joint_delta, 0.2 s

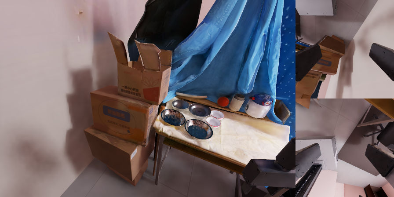R joints 137 -66 61 114 59 -137 -123, 364 -423 54, -1 -2 -100, -4 -100 2, 86. L joints -60 19 153 112 30 137 103, 327 483 331, 26 -4 -96, -3 100 -5, 86. Torso joints 467. Base. Head 0 32. Camera 143 2 598, 84 0 -55, 1 -100 2

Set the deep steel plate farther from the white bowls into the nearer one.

B507507511
